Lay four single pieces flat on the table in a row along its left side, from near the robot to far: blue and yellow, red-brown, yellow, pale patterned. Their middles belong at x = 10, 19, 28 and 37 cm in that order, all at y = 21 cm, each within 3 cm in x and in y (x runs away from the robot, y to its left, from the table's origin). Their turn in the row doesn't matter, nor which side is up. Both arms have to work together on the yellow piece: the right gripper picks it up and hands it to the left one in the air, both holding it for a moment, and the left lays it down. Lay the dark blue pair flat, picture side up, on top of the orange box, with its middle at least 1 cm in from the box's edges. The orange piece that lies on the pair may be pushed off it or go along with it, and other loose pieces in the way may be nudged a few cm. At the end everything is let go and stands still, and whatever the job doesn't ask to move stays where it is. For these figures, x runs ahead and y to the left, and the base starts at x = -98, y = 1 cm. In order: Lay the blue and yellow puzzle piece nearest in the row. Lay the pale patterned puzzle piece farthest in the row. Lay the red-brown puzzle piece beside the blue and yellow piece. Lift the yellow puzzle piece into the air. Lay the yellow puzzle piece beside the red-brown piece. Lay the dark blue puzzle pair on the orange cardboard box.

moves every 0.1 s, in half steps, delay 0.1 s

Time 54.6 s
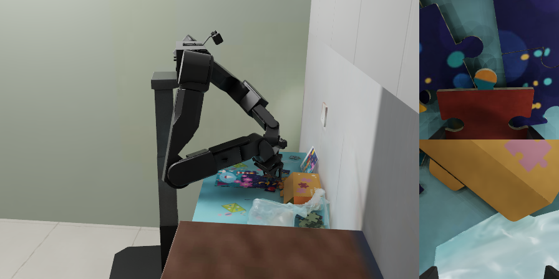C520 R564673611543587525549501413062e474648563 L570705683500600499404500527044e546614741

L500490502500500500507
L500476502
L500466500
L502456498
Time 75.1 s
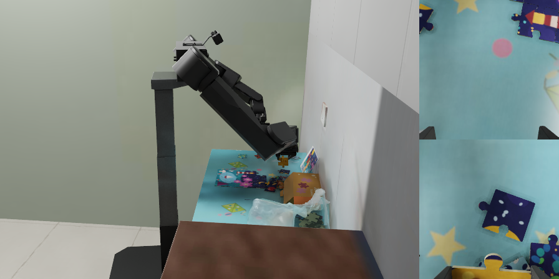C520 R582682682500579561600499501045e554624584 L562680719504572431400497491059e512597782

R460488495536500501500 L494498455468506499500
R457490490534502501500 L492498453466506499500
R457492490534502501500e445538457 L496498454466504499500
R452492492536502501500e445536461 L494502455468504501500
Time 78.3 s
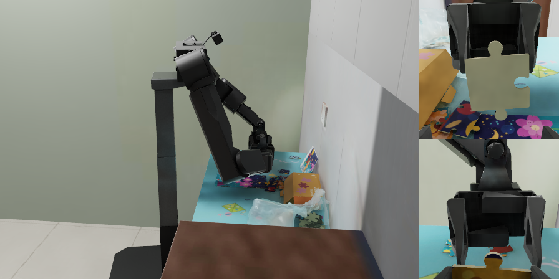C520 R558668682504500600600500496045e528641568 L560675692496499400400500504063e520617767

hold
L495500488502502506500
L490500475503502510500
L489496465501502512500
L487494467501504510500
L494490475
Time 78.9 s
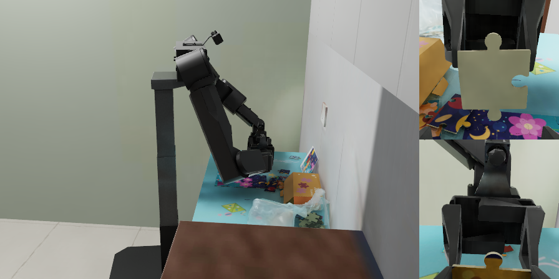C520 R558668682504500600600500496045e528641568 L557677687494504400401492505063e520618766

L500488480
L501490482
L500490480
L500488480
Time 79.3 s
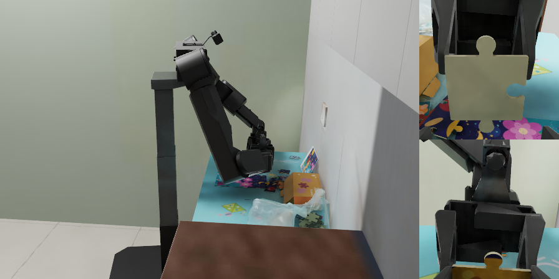C520 R558668682504500600600500496045e528641568 L557677685494504400401491506063e520619765

L502488480
L503488482
L505486486
L507486491
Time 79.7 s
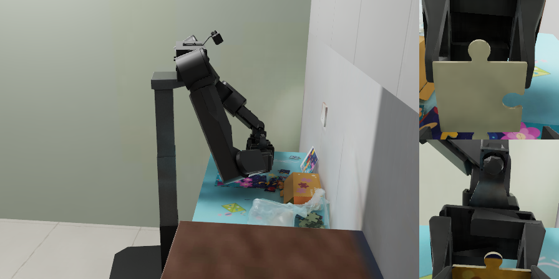C520 R558668682504500600600500496045e528641568 L556677682493504400401490507063e521620764

L508486495
L508488495
L508488495
L506488495
L504490496498498500495
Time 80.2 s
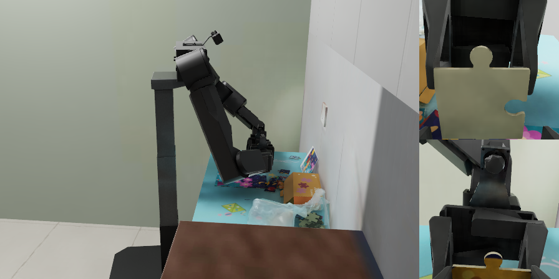C520 R558668682504500600600500496045e528641568 L556676682493503400401491506063e521620764

L502494498500500500495
L500498502500500500495
L502498502500500500495
L502500502500500500495
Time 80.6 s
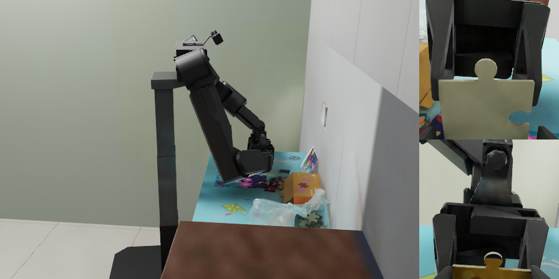C520 R558668682504500600600500496045e528641568 L557676681494503400401491506056e520620764

L502500502500500500495
L502500502502500500495
L502500502502500500495
L502498502500500500495
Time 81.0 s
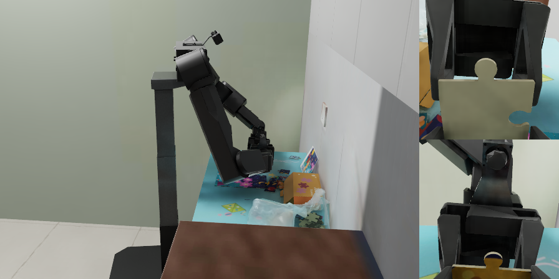C520 R558668682504500600600500496045e528641568 L557676681494503400401491506047e520620764

L502498502500500500495
L502500502500500500495
L500500500500500500495
L500502500500500500495
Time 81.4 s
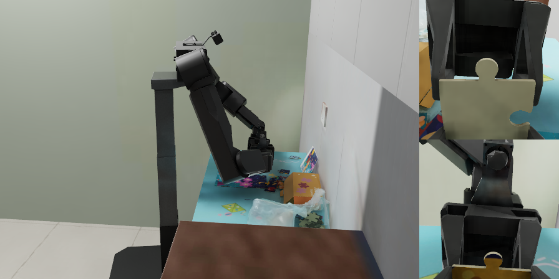C520 R558668682504500600600500496045e528641568 L557676681494503400401491506044e520620764

L500500502500500500495
L500502502500500500507
L500502500
hold
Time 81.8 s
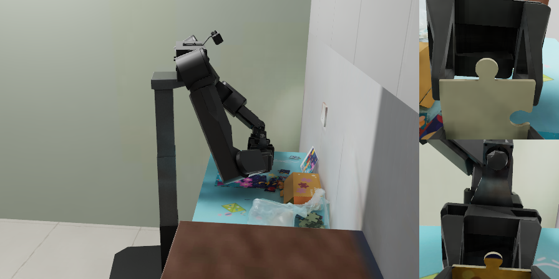C520 R558668682504499600600500496045e528641568 L557676681494503400401491506044e520620764

hold
R500500500500500500517
R500500500500500500517
R500500500500500500511
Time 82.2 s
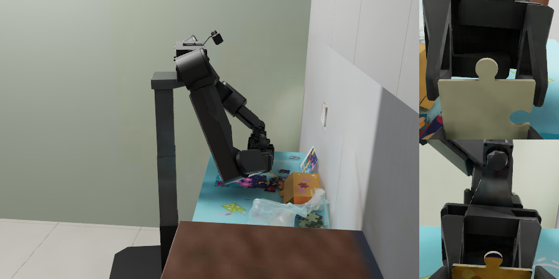C520 R558668682504499600600500496060e528641568 L557676681494502400401491506044e520620764

hold
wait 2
R500498480 L502500520
R497496460 L505502543
R499502440492500501500 L517510560518496501500
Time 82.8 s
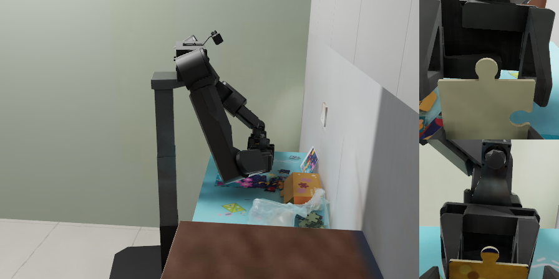C520 R558669680504500600600501496061e527639566 L556675683493499400401491507044e520619765

R504506430484502503500 L527518568536494501500
R504496450476504504500 L534510571538492499500
R500492470471506506500 L537508561538494497500
R498486480471504506500 L538506555538496497500
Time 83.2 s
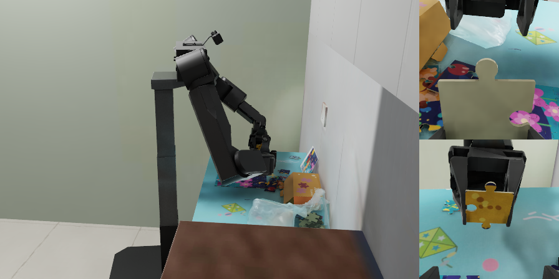C520 R559674669507521597600504492061e526636558 L560682695495528404401488502044e520614769

R498492478471504506500 L540500553536496497500
R504494476470504504500 L540500557536494497500
R506494476470504504500 L540502557538494497500
R508490479470504504500 L538502557538496497500
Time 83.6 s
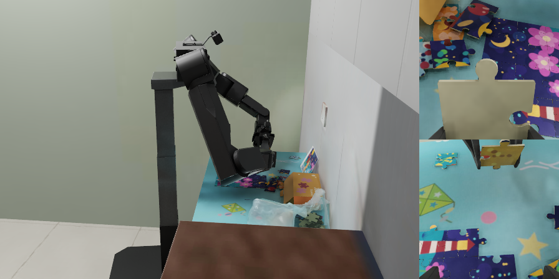C520 R558679663508550586599508486061e525633554 L567686706496558419401488496044e522609772

R510488479470504504500 L540500555536494497500
R512488481470504502500e508492497 L538504557536494497500
R510490481470504504500e508494501 L533508559538494499500
R507492485472504504500 L533506559538494499500
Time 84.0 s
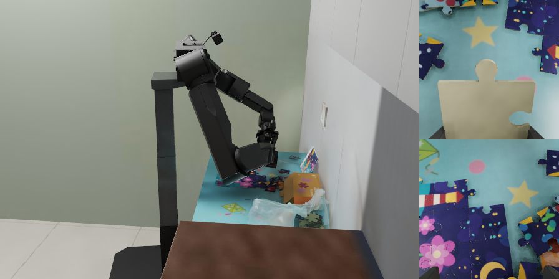C520 R559682657508570571598509480061e527632554 L572688713498576435401490492044e523605773

R511490485472504502500 L533510561540496497500e508488501
R513488491472504504500 L529512559540494499500e508494499
R506490495471502506500 L532512551536494499500
R502494494469502506500 L540506545534494497500
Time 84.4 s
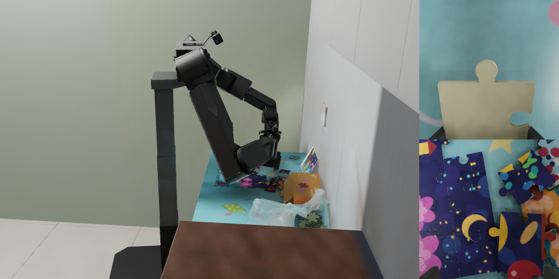C520 R562685651508586550596507473061e529632555 L576692726498592461401493487044e525604772

R503496490470502504500 L545506544536496497500
R505496492472500504500 L534512545536496501500
R507498491469502506500 L532520551538496501500
R511502489467504505500 L525522540532496501500
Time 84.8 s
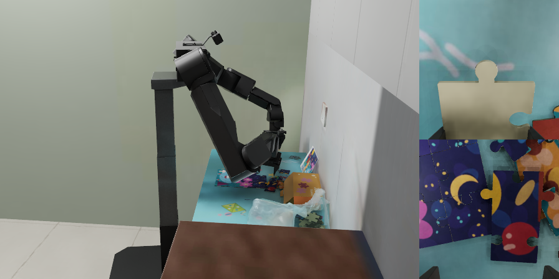C520 R561686647503597526595505468061e533632560 L584695735500599487402498483044e530603769

R511506487467504505500 L520522532528496500500
R511514485468504503500 L511532517514498501500
R513514487470504504500e550478532 L505540508
R511524493484502503500e547472520 L501534508
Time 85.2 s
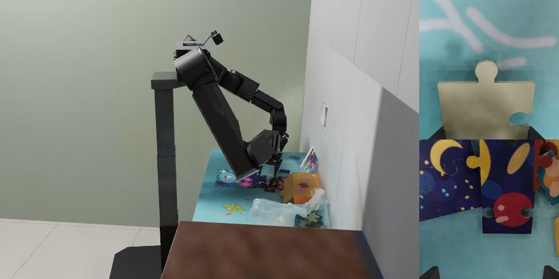C520 R562690644499600502593502464061e539631566 L587701739500600498402500482044e534605765

R515530493494496498500 L497528510
R505524488 L497516508
R501512490 L496510506
R500502496e524478500 L496506504
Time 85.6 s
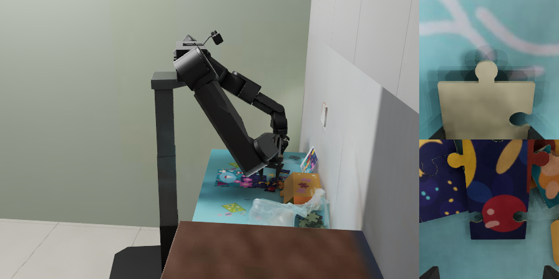C520 R563693643500600501593500464061e543629568 L587703740500600499402500481044e535606763

Re528472500 L496506504
R509494493 L496506502502500500516
R511492491 L496506502502500500516
R506494495 L494504500500500500511
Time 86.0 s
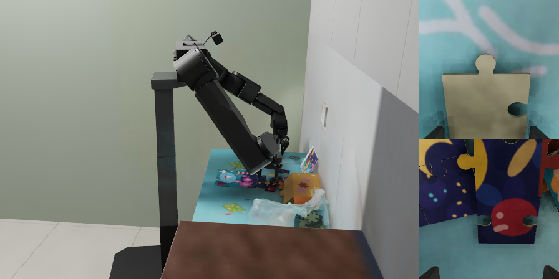C520 R562694643499600500594501465061e545627568 L588704740501600499402501481058e535606763

R502496500 L494504500
R502496502 L494504502
L496504504
L498500504
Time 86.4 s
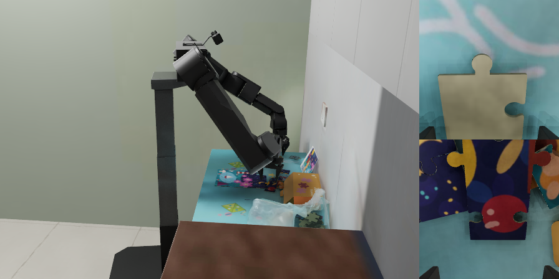C520 R564693643500600500593500464061e546627568 L587704740501600499402500481059e535607763

R496502498 L500482504
L500464500
L504438502
Re522480506 L511418511
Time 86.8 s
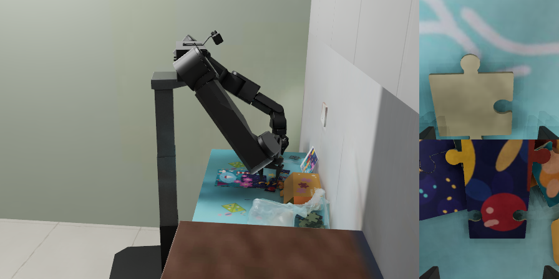C520 R563694642500600500593500464061e547626568 L584701740498600501402498481059e534605765

Re526476506 L521422510
R504496498 L530424504497500492500
R498500504 L524434500
R494502503 L522440504e489484517
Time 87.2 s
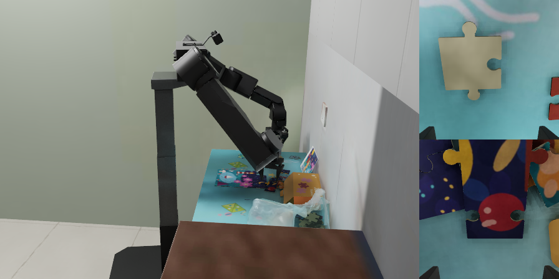C520 R564693642500600499594500465061e550623568 L585690741498600500402498482059e531601770

R494502503e520480506 L521444508e489486515
R494502503e523476508 L518454503496498496500
R502498496 L511464507
R506498498 L518462505
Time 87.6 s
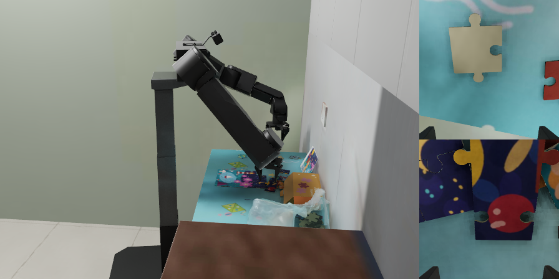C520 R563694643500600499594500466061e551621569 L585684741498600501402498482059e530599771

L518462505498498494500
Re520478506 L516466505498498494500
R504498498e521476508 L516466505
R504498496 L518462505
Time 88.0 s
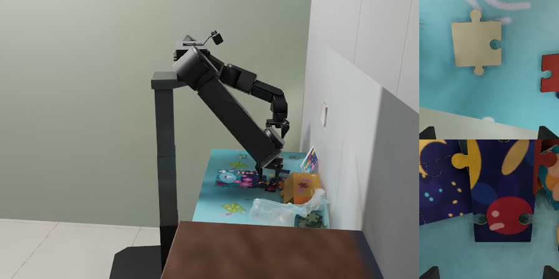C520 R564693643500600500594500465061e553620569 L585681742498600501402498482059e529598772

R496502500 L520468506496498496500
R494504502 L518474505496498496500
R494504502 L516480503
R496502502 L516480503
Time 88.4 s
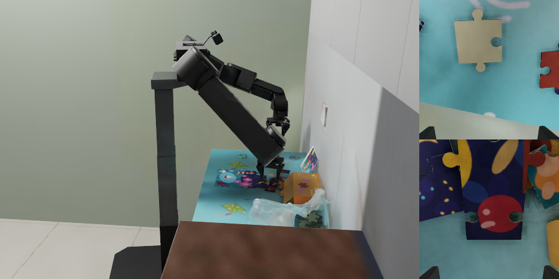C520 R564693643500600500594500465061e554618569 L586680742498600500402498482059e529597773

L516480503
L516480503
L514484505
L506492504
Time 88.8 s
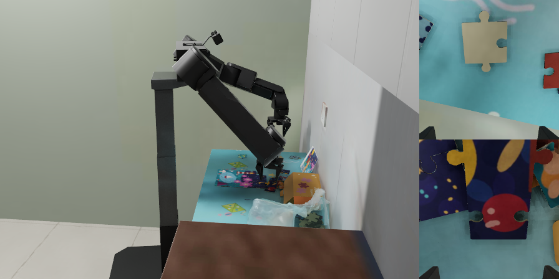C520 R563694643499600500594500465061e554618570 L588678742499600499402499482059e529596773

hold
hold
hold
hold
hold
